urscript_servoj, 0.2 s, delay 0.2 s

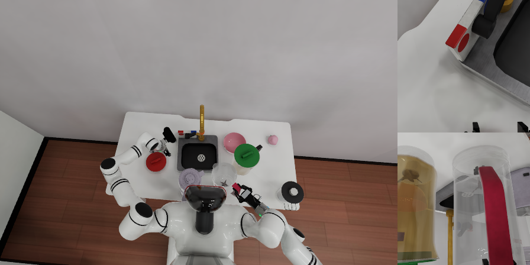R joints -49 67 57 117 -18 38 37, 176 -168 249, 67 66 -35, -70 71 0, 26. L joints -48 -75 -43 -78 109 -59 13, 415 242 111, 23 -8 -97, -81 -57 -15, 56. Camera -23 16 1345, 42 2 -91, 5 -100 0
servoj([-0.8504, 1.1701, 1.0030, 2.0418, -0.3220, 0.6576, 0.6440]) # right
rq_move(148) # right
servoj([-0.8338, -1.3018, -0.7493, -1.3565, 1.9014, -1.0295, 0.2294]) # left
rq_move(27) # left

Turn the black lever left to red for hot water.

rq_move(255) # right
servoj([-1.0183, -1.4221, -0.6832, -1.4322, 2.1471, -1.1417, -0.1538]) # left
rq_move(24) # left
